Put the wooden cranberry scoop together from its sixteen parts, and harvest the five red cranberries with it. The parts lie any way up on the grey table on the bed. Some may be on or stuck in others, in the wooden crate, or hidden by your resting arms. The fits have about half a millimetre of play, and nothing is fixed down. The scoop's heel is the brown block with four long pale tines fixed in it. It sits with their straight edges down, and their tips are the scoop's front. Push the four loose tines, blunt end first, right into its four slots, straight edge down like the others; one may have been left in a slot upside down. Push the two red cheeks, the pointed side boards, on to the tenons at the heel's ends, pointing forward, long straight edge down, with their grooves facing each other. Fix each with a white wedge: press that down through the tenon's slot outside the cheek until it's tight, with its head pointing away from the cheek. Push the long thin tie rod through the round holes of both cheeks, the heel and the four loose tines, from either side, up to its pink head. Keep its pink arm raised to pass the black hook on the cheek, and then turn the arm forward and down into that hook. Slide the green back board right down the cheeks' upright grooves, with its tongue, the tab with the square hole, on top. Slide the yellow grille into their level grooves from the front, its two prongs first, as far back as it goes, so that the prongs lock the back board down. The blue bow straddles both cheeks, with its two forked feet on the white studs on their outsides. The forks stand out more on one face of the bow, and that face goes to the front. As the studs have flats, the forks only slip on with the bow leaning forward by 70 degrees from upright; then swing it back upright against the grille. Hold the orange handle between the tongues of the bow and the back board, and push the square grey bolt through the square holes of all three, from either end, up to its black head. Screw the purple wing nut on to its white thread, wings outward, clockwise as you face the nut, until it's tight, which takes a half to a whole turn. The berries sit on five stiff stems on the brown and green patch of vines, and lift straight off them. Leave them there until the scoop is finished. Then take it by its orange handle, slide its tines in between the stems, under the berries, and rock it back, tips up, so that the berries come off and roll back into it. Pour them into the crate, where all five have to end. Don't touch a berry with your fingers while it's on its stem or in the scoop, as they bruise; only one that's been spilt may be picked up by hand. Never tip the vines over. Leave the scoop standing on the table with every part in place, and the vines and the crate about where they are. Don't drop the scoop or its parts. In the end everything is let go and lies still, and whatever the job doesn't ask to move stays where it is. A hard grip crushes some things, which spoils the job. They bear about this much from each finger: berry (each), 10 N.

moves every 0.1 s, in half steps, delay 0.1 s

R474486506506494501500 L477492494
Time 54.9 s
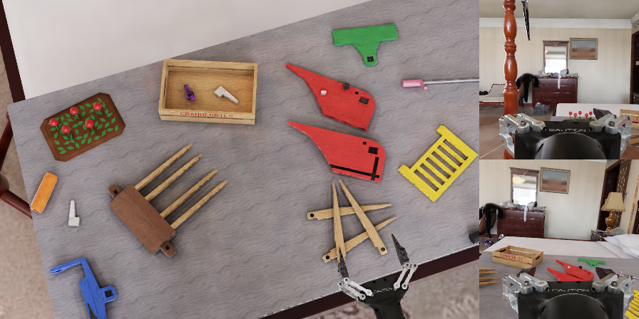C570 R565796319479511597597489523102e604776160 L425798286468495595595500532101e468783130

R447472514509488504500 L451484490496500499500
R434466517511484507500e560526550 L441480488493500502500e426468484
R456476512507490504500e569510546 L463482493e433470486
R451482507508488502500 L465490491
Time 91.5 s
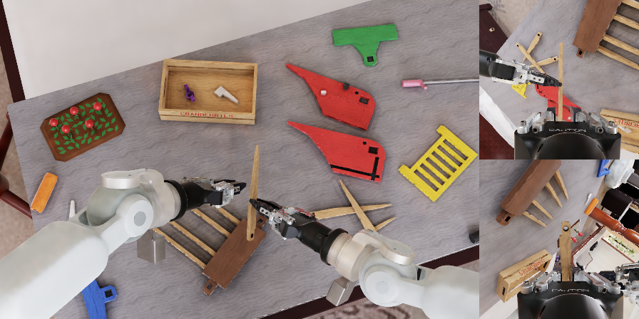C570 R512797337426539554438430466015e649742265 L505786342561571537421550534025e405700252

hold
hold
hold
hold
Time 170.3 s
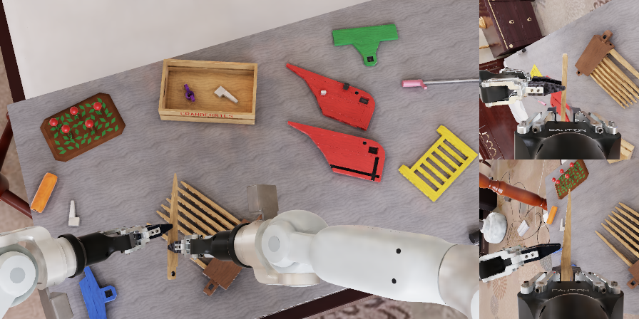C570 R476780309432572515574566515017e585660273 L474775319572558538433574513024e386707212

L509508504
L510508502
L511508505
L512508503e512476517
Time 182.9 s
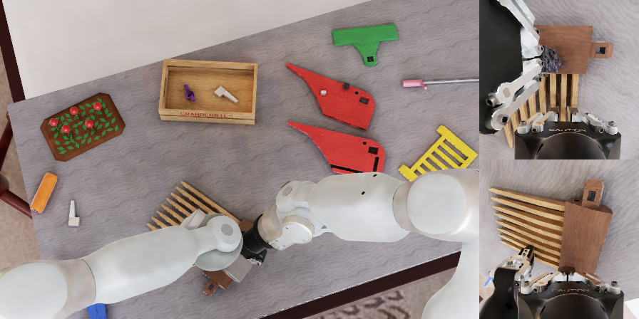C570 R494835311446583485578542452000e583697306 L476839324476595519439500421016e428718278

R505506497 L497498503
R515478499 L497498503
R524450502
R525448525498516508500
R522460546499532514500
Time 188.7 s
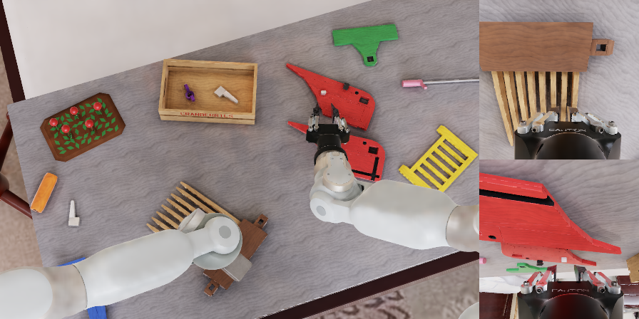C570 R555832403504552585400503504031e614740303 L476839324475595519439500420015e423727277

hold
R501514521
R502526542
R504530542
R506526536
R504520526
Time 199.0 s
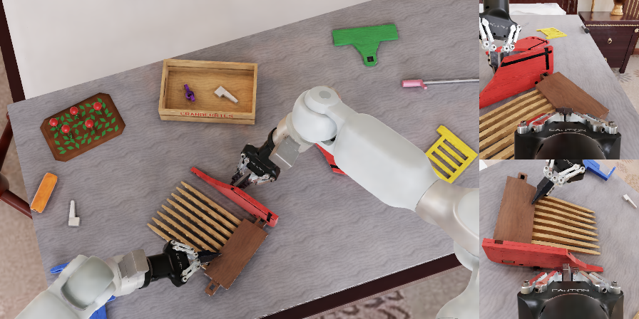C570 R502833353446581476424465555012e604749307 L497834316581552527530501405000e389761229

R487500485 L500514492
R489500485 L500514492
R491500487 L499514494
R491502487 L499514494
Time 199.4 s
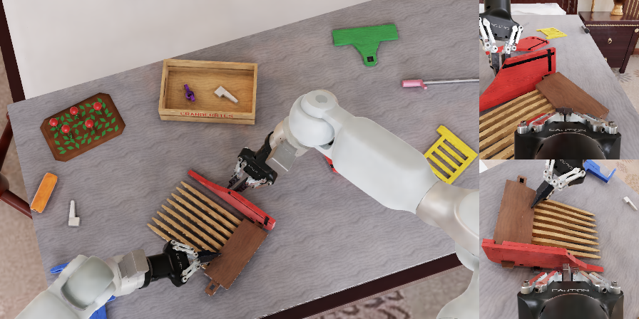C570 R500832351446581476424465555012e605749306 L497834316581552527530501405000e389761229

R489502487 L500514492
R491502487 L500514492
R494502492 L500514492
R497502497 L502514492
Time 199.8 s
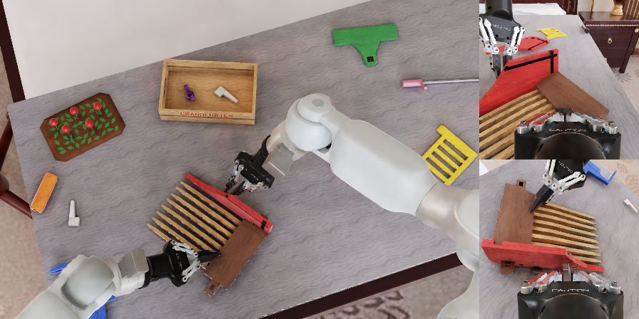C570 R498832349446581476424465554012e605749306 L497834316581552527530501405000e389761229

L502514492
L500514492
L500514492
L500514492
L500514492
L502514492
L500514492
L500514492
L502514492
L500514492
L500514492
R500500498500500500514 L502514492
R500500498500500500513 L500514492
R500500498500500500510 L500514492
L502514492
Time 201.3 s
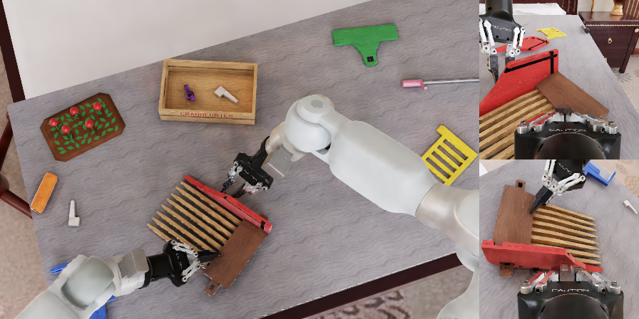C570 R498832349446581476424465555022e605749306 L497834316581552527530501405000e389761229

L500514492
R504500501 L500514492
L502514492
R517478508 L500514492
R532456514 L500514492
R546446524500510498500 L500514492
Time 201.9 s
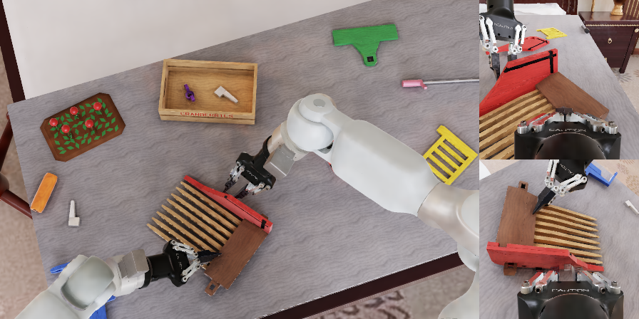C570 R501829350446581476424466555023e608747305 L497834316581552527530501405000e389761229

R558452524499520496500 L500514492
R567468522498528493500 L502514492
R567482522498532493500 L500514492
R538492511499518498500e534502479 L500514492
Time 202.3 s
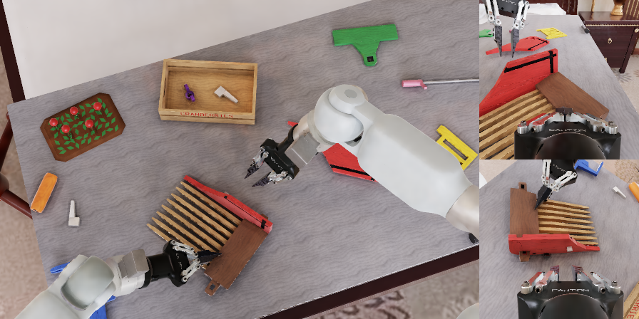C570 R515823355447583485434470569023e616743301 L497834316581552527530501405000e389761229

R539494509499518496540e530504478 L502514492
R554496515498528493540 L500514492
R569498521496534493540 L500514492
R567498521496534493540 L502514492
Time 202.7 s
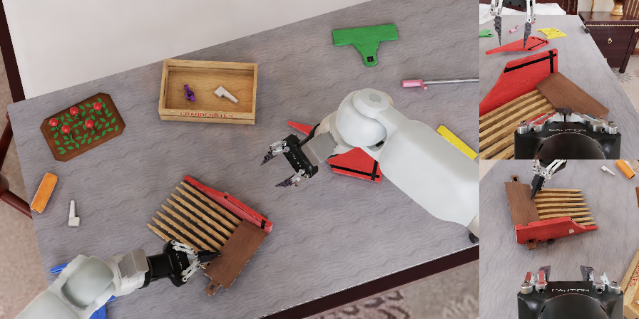C570 R526822358448585493447475581064e624743296 L497834316581552527530501405000e389761229

R565498520498534493536 L500514492
R567498521498534493523 L500514492
R568500519496532491509 L502514492
R565502520496532491500 L502514492
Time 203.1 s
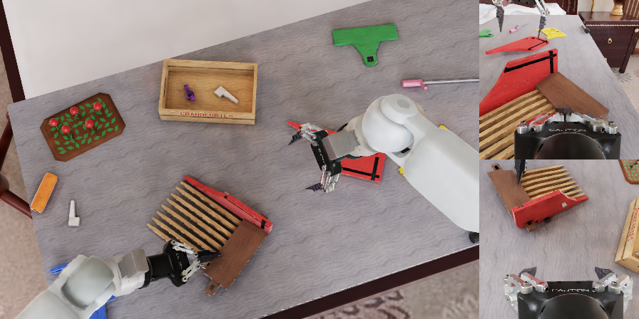C570 R540823362454588503468480593100e631741290 L497834316581552527530501405000e389761229

R563504520498534493500e525508475 L500514492
R568506519496534493500e523510475 L500514492
R566508518496534493500 L500514492
R565508522496534491500 L502514492
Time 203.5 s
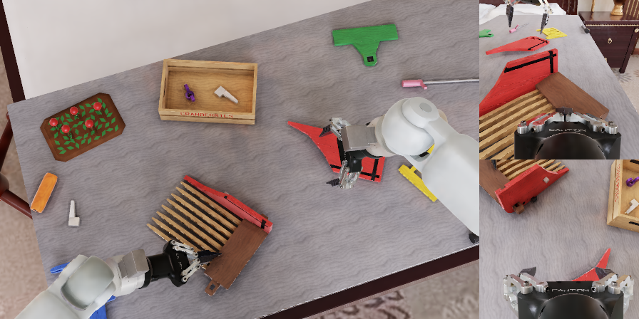C570 R554824366461591512491484598100e635741285 L497834316581552527530501405000e389761229

R538504511499518496500 L502514492
R531504510499516498500 L500514492
R538508511497520495500 L500514492
R540510514497520495500 L500514492
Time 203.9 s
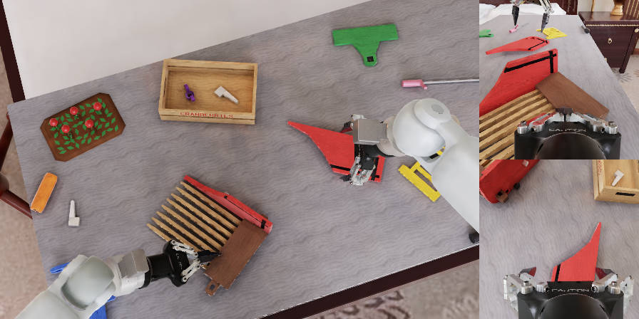C570 R562825369467593515506486599100e637741283 L497834316581552527530501405000e389761229

R525506508499512498500 L500514492
R519508507500510498500 L500514492
R518510509500510498500 L500514492
R517512504499508498500 L500514492
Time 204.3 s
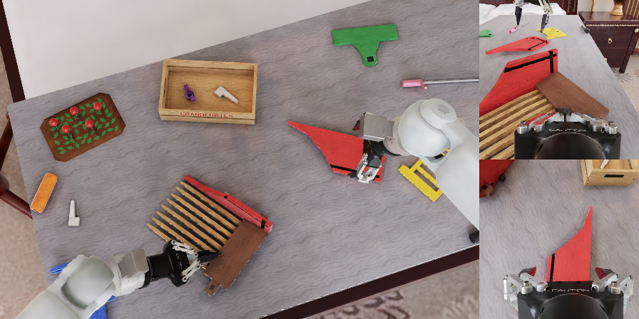C570 R567827370470594518514486598100e638741282 L497834316581552527530501405000e389761229

R515508506498508500500 L500514492
R513508505498508500500 L500514492
R515508506499508498500 L502514492
R513508505500506498500 L500514492
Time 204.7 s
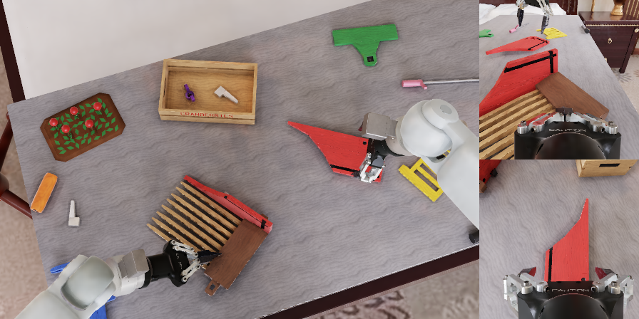C570 R570829371472594518519487597100e638742282 L497834316581552527530501405000e389761229

R509508504500506500500 L500514492
R506504501 L500514492
R503500503e499490504 L500514492
Re499490504 L500514492
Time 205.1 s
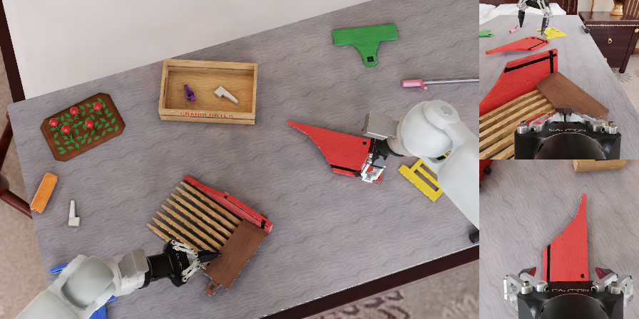C570 R571830371472594518522487597100e638742282 L497834316581552527530501405000e389761229

R503498503 L500514492
R503498503 L500514492
L500514492
L500514492
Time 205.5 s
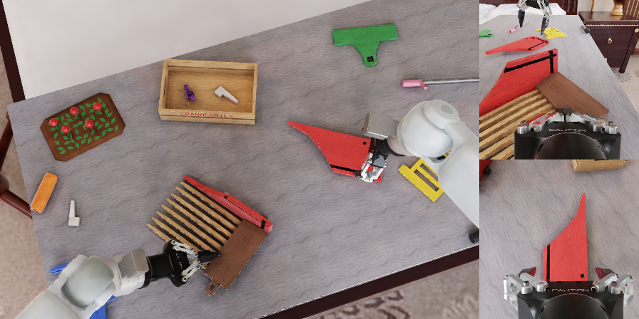C570 R571830372473594519522487597100e638741283 L497834316581552527530501405000e389761229

L500514492
L500514492
L500514492
L500514492
L502514492
L502514492
R493524504 L500514492
R487548509 L500514492
R485554504 L500514492
R487546503 L500514492
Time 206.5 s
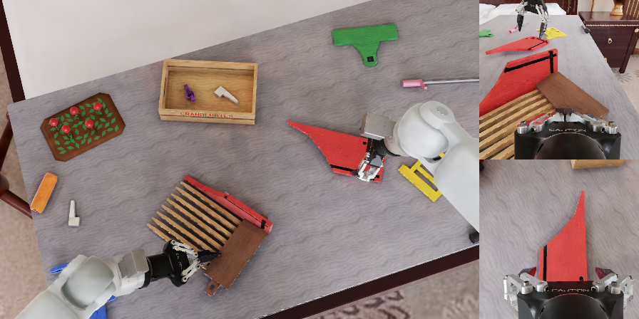C570 R570836374473594519522487597100e636743284 L497834316581552527530501405000e389761229

R491534504 L500514492
R492526500 L500514492
R494514499499498498460 L500514492
R494506499498498500460 L500514492
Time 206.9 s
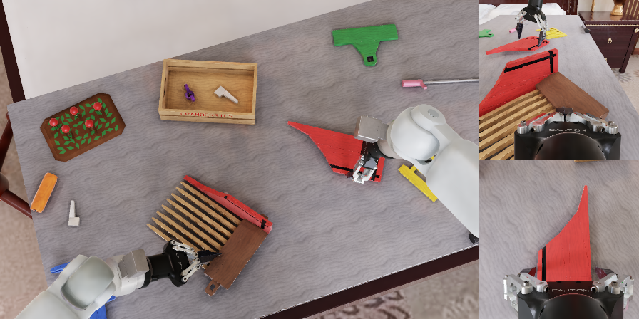C570 R569841374473594519522487597090e634745286 L497834316581552527530501405000e389761229

R496502501500500500460 L500514492
R498502500500500500460 L500514492
R496502499500500500460 L500514492
R497502497500500500460 L500514492
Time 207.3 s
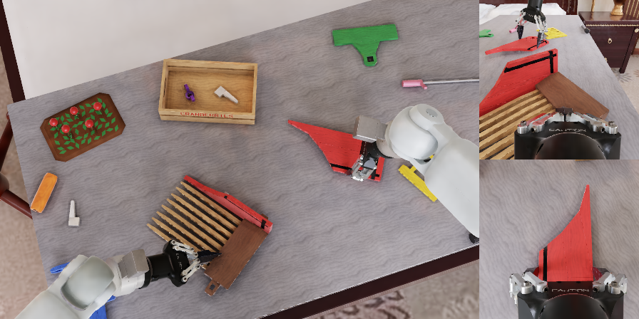C570 R569841375473594519522487597089e634745286 L497834316581552527530501405000e389761229

R497488497 L500514492
R497476497 L500514492
R501446502 L500514492
R503424505 L500514492
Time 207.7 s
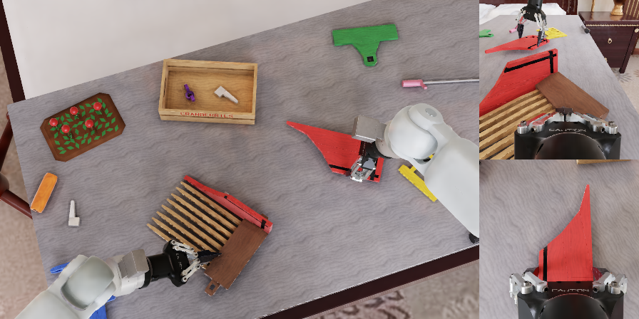C570 R568837373473595517521488597089e634744286 L497834316581552527530501405000e389761229

R500446508 L500514492
R500480508 L500514492
L500514492
L500514492
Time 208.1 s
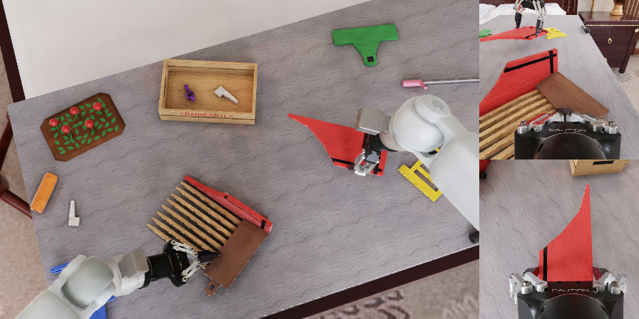C570 R568830374473594519522487597089e635741285 L497834316581552527530501405000e389760228

L500514492
L500514492
L500514492
L500514492
L500514492
L500514492
L500514492
L500514492
L500514492
L488486489
L477458486
L487434495508510508500
L505424503517520516500
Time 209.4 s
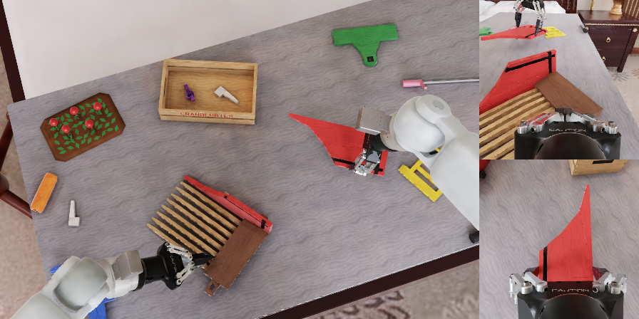C570 R568830374473594519522487597089e635741285 L493828314580555525528503404000e387757227

L512446503512516511500
R477474478489500510490 L514452503514516512500
R453450456478502521490e500480502 L514454501516522520500e504486524
R446446458477504525490e499482504 L521440507518526519526e507484531
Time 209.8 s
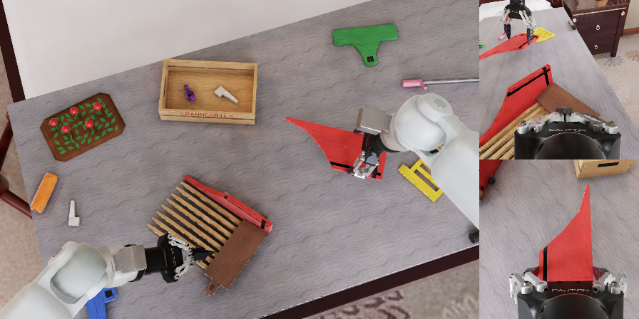C570 R563826369465593511522497597089e635741285 L494818314575563519513515402000e387752230

R454462462478504521490 L523444508519524517526
R468478470484504515490 L513464505513516514520
R462478470484502517490 L516462502511516513505
R451474457478502521490 L514462503514520518500
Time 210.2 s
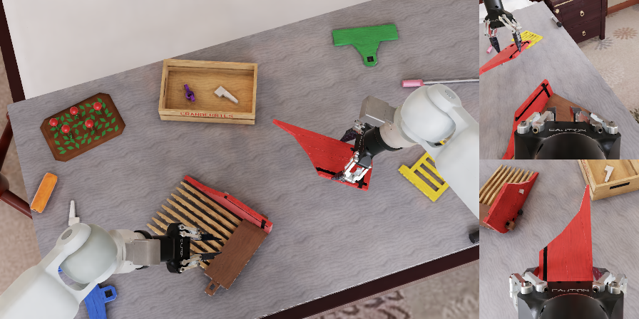C570 R555819361453588499524514596089e635739285 L496810316570570516497525403025e388748235

R464482469484502517490 L517464504514516512500
R462482468482502516490 L516466504513516514500
R453476458476504521490e497492505 L514464501514520518500
R461482468484502517490e497488505 L517464504511516513500
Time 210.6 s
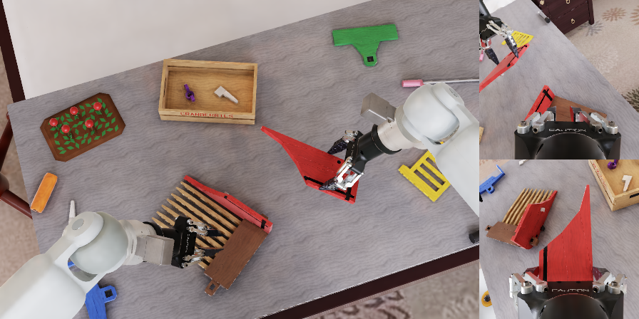C570 R546815353440579487523533592089e635740286 L498803317563576515481533408025e390743241

R466484469485502513490 L516468504511516513500
R452476460479502520490 L516466504514522518500
R463482466484502517490 L516470504513518514500e514486526
R463484466484502517490 L513470505513516514500e514486526
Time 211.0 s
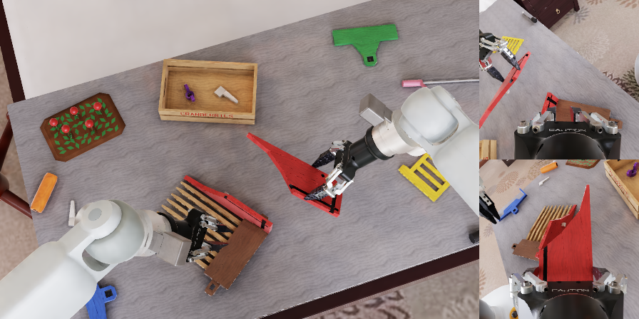C570 R539811346432570479520545587089e635739286 L501797318557581514466539414025e393738247

R453476456478502521490e498496501 L516466504515520516500
R463484464482502516490e497490505 L517468504512516511500
R465488465484502515490 L515470506511516513500
R451478457478502521490 L513470505514520518500
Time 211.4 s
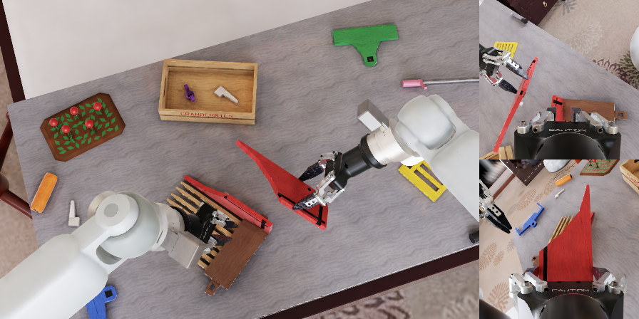C570 R531807339423557473515559580089e635740286 L502792319550586514452541422025e396734252

R464486462482500516490 L515472506513516514500
R465486465484500515490 L513476505511514513500
R460478463483502519490e497494505 L513478505511516515500
R461486464484500517490e494490507 L515476506511516513500
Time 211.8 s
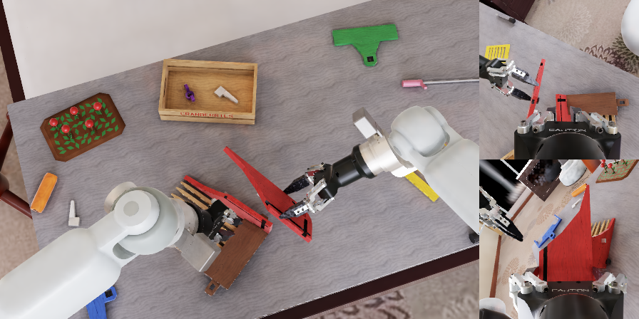C570 R523803332415542468508570571089e634742286 L505786320542589517439542433025e400728257

R479496476490498506490 L509488504506510508500
R480492481492500506490 L507494504506508508500
R478488480491502510490 L507496504506508508500
R480492479492500508490 L510496502505508505500
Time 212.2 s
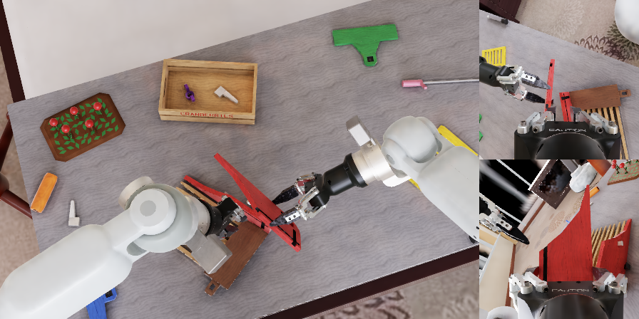C570 R518802327413535465504575566089e634740287 L506784321538590519432541439025e403724259

R485492484492500506490e494484509 L508498502505506505500e511472507
R486490488492500506490e491480510 L506498501503506505500e511468505
R487494486495498505490 L506496501503506505500
R484492488495500505490 L507498504503504505500
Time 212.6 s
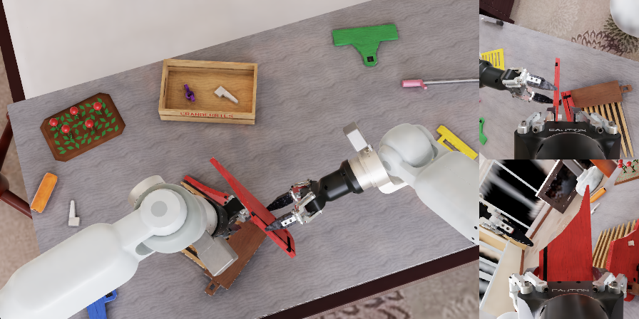C570 R516801325411530464501578562089e633740288 L507783322536591520429540443025e405720261

R485494486495500505490 L507498504503504505500
R489496487495500505490 L506498501
R493496494e494486509
R495496497e494484509 Le500488498
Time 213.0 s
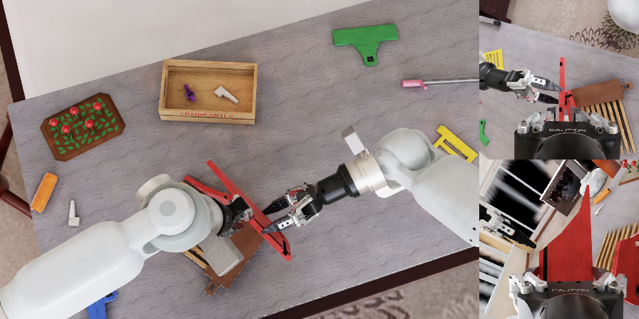C570 R515800324410526464499580560089e633740288 L508783322535592520427540445025e406719262

R497496497 Le500488498
R497496497
R497498497
hold
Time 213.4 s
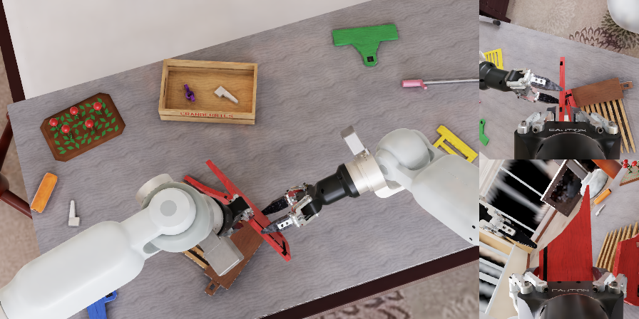C570 R514800324410526464499580560089e632738289 L508783322534592520427540445025e406718262

hold
hold
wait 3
L505518505
L508530508
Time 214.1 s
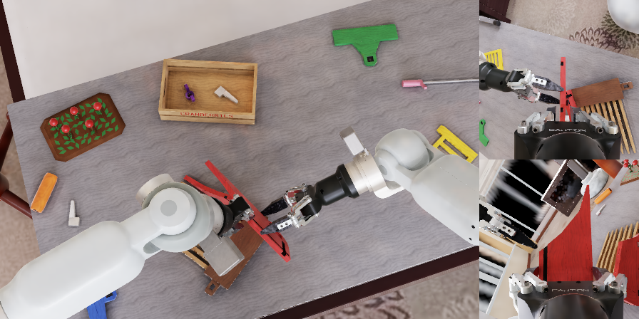C570 R514800323410526464499580560089e632738289 L509783323535591521427540445025e407718262

L507534506
L507526506
L505522505
L503520505
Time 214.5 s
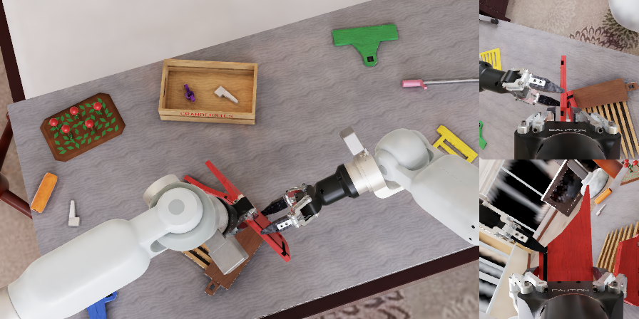C570 R514800323410526464499580560089e632738289 L511789324535592520427540445025e408720264

L503516505500502502500
L503512503
L503512503
L501514502
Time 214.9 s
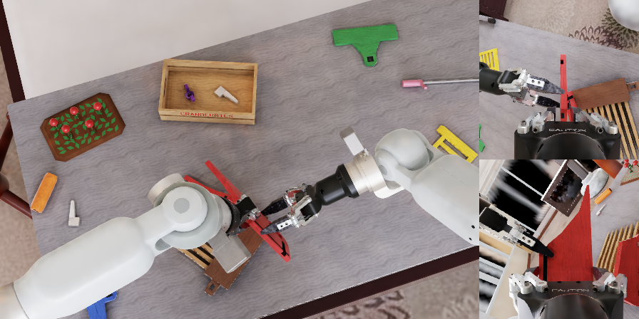C570 R514800323410526464499580560089e632738289 L511791324534592520426539446025e409721265

L503514503
L501510502500498500475
L500504502500498500475
L498502501500500500486
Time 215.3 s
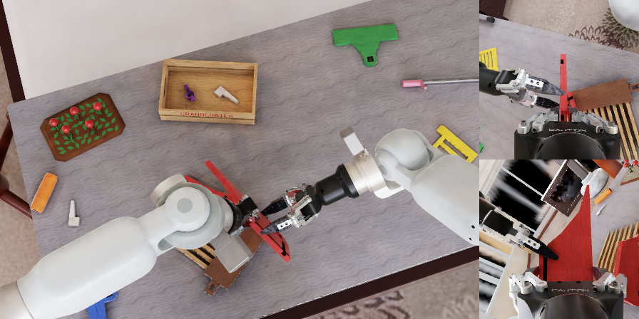C570 R514800323410526464499580560089e632738289 L512793325534592520426539445010e409722266

L498502500500500500491
L498502500500500500491
L498502501500500500491
L498500501
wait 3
R500500500500500500514
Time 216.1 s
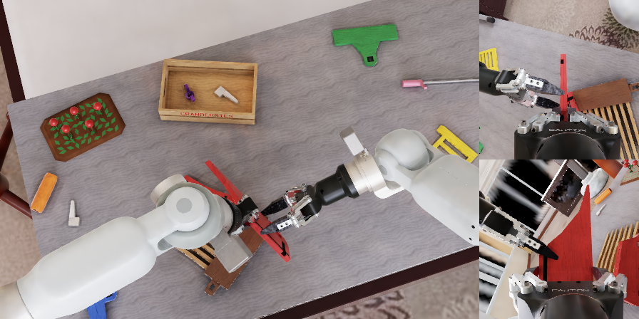C570 R514800323410526464499580560089e632738289 L512793325534592520426539445010e409722266

R500500500500500500512
R500500500500500500510
hold
hold
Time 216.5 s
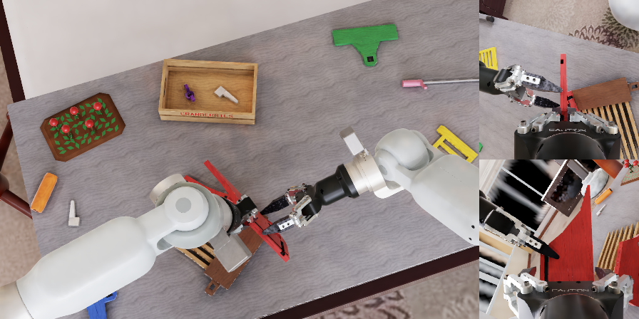C570 R514800323410526464499580560100e632738289 L511793325534592520426539445010e409722266

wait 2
R513496505
R524492510
R521496513
R520498511
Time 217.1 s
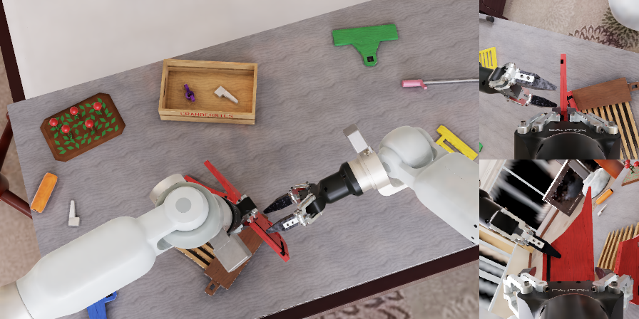C570 R517798325410525464499580560100e633737288 L511793325534592520426539445010e409722266

R521498507e500480502
R522498512e500478502
R518498511
R515496508
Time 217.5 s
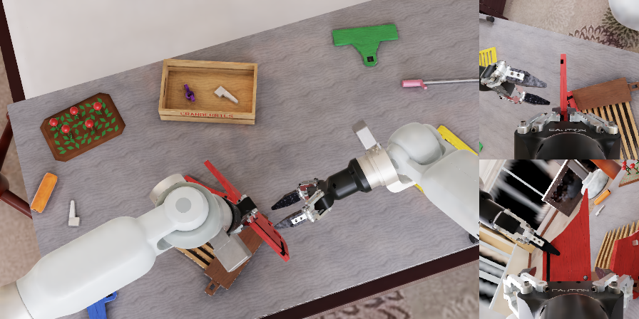C570 R520797326410525464499580560100e633735288 L511793325534592520426539445010e409722266

R515498506
R517498508
R513500507e497482503
R507502504e495484505
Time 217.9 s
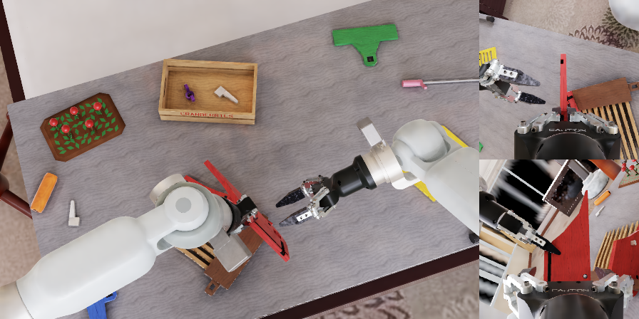C570 R523797327410525464499580560100e633734288 L511793325534592520426539445010e409722266

hold
hold
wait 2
R494500501510494494500 L474510488489498502491
R488500499521486489500 L448520477477494503491
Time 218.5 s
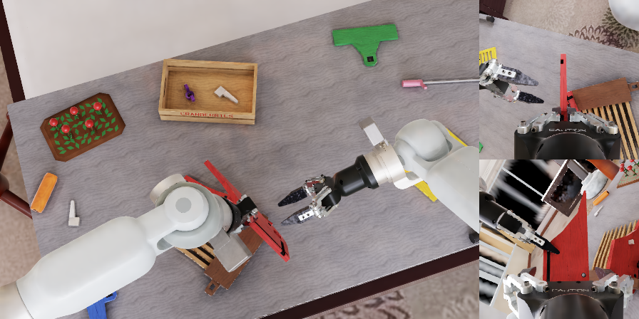C570 R523798327411529463500579562100e632731289 L511794323534593517426537445010e408722265

R486494499518488492500 L448516487481492503491
R486500499516490494500 L452524486481492502491
R488514497519488490500 L448534475477494501491
R486512497519488490500e482470514 L444538478477492501491
